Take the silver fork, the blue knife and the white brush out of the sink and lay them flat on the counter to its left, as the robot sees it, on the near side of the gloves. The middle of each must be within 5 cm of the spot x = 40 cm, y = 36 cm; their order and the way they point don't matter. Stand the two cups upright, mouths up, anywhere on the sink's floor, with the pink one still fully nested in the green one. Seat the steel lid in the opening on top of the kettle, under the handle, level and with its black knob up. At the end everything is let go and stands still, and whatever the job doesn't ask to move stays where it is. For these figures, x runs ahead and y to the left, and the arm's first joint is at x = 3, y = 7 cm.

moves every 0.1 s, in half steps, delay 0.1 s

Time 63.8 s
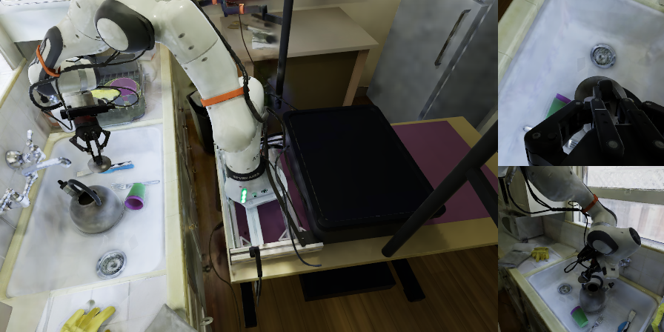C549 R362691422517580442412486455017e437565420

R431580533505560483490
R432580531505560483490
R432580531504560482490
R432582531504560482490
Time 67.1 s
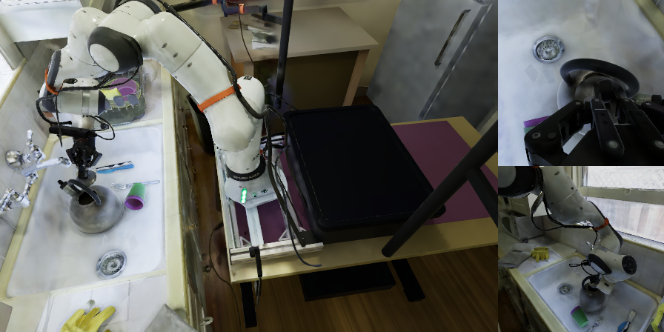C549 R341711421487576437402499518017e426578423

R498528514506502495490
R497516510
R498506506
R498500506
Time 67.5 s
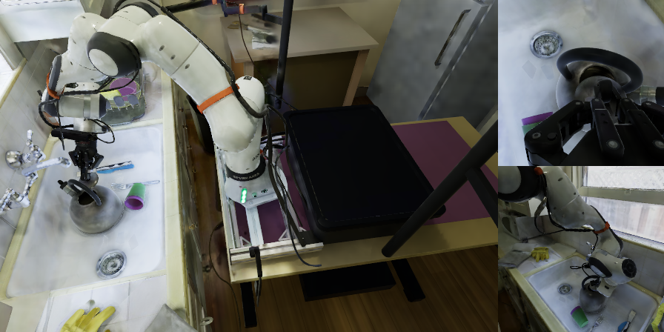C549 R340715422487577438402500520017e425581423

R501498504
R503500505
R505500504
R505500504
R500518494
R497538484
R493552475
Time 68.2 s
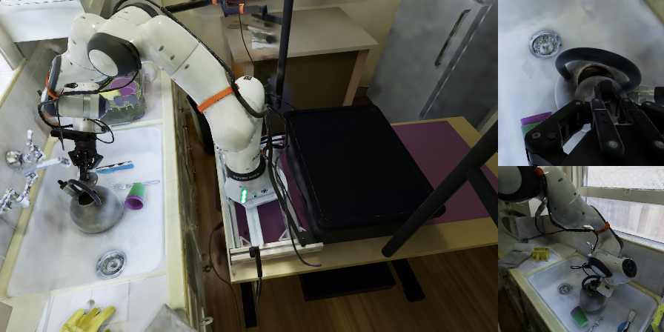C549 R340716422487577438402500520017e424582423

R489562469
R488556471
R486546477
R487532481
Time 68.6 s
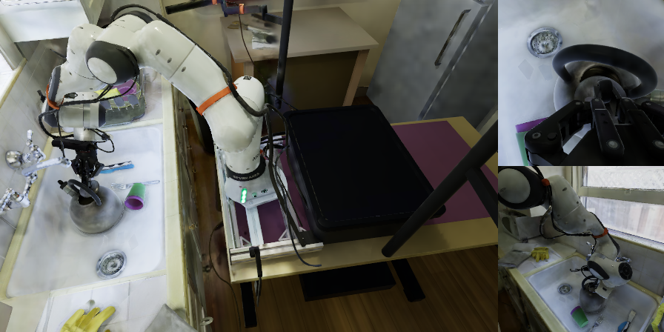C549 R339724418489578438402501519017e421586423

R488522486
R488512486
R490508484
R493508483
